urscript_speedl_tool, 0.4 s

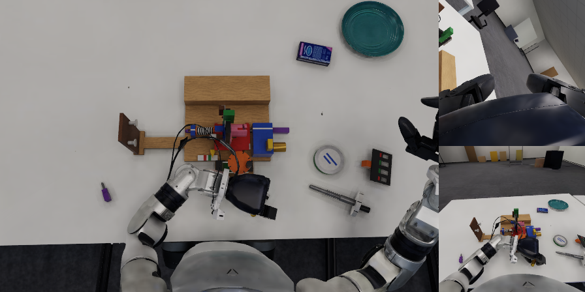R 303 467 160, -80 4 60, 30 -84 45, 37, tips -20 57 120, -21 109 120, -53 46 56. L 90 784 22, 29 93 -22, 83 -36 -43, 19, tips 6 71 123, 12 106 121, 51 52 62. Camera 832, 0 98 22, 100 0 0

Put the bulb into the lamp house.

speedl(in_tool([-0.005, -0.080, 0.087, 0.38, 0.17, 0.08]), a=5) # right
rq_move(137) # right
set_thumb([0.000, 0.000, 0.000]) # right
set_index([0.000, 0.000, 0.000]) # right
set_middle([0.000, 0.000, 0.000]) # right
speedl(in_tool([0.017, 0.054, -0.135, -0.98, -0.07, -0.62]), a=5) # left
rq_move(255) # left
set_thumb([0.000, 0.000, 0.000]) # left
set_index([0.000, 0.000, 0.000]) # left
set_middle([0.000, 0.000, 0.000]) # left
